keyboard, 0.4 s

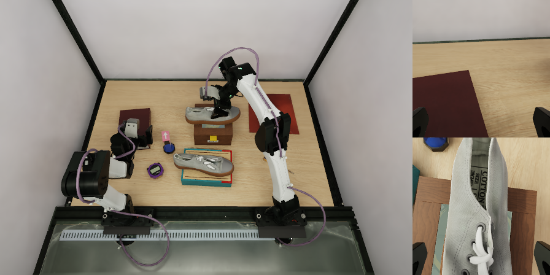R 31 782 609, -51 86 1, -11 -7 99, 92. L -285 842 545, 18 24 96, 98 -4 -17, 92. Camera 961, 1 86 50, 100 -1 0

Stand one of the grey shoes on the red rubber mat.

R> a10 f20 s2 k1
